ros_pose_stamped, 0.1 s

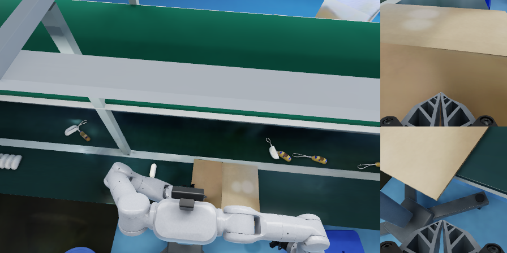R 34 -463 25, 48 52 -71, 51 -82 -27, 0. L 190 -101 20, 14 -86 -49, -99 -16 1, 0. Camera -104 -5 1395, 50 2 -87, 9 -100 2
right_pose: {position: {x: 0.0337, y: -0.4627, z: 0.0251}, orientation: {x: -0.901, y: -0.205, z: -0.314, w: 0.219}}
right_gripper: {position: 0.0000}
left_pose: {position: {x: 0.1903, y: -0.1011, z: 0.0195}, orientation: {x: 0.659, y: -0.557, z: 0.384, w: 0.330}}
left_gripper: {position: 0.0000}

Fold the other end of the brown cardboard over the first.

right_pose: {position: {x: 0.0365, y: -0.4592, z: 0.0206}, orientation: {x: -0.895, y: -0.220, z: -0.320, w: 0.219}}
left_pose: {position: {x: 0.1905, y: -0.0954, z: 0.0109}, orientation: {x: 0.664, y: -0.561, z: 0.376, w: 0.320}}
